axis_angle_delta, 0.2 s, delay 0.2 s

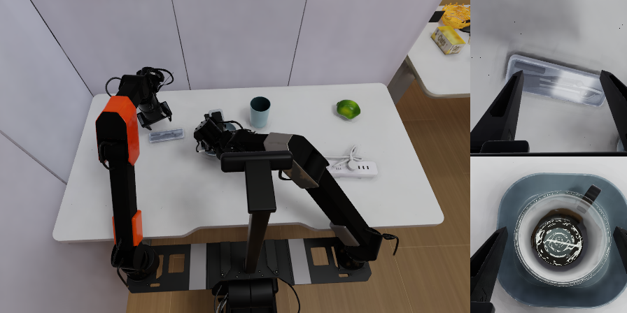R 385 76 49, 75 14 -64, 18 -98 0, 93. L 445 283 52, 24 1 -97, 41 -91 9, 69. Camera -174 31 833, 51 -1 -86, -4 -100 -1

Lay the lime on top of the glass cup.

right position: -1.9 -1.4 3.6; rotation: -0.65 0.20 0.74 0.6; gripper: 9.4
left position: -0.5 1.0 -0.1; rotation: -0.35 0.30 0.89 17.5; gripper: 6.8
